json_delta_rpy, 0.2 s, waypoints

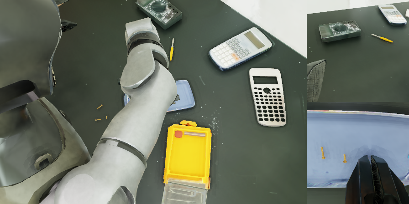R 262 46 15, -1 -1 -100, -87 50 1, 1. L 231 274 151, 88 -39 -28, -38 -92 8, 82. Camera 9 -247 695, 33 35 -88, 73 -68 0

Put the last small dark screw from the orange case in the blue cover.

{"right": {"position": {"x": 0.4, "y": -0.6, "z": -0.3}, "rotation": {"roll": 0.0, "pitch": -0.5, "yaw": 0.1}, "grip": 0.00}, "left": {"position": {"x": -3.6, "y": -7.6, "z": -4.3}, "rotation": {"roll": 1.6, "pitch": 4.8, "yaw": -3.3}}}
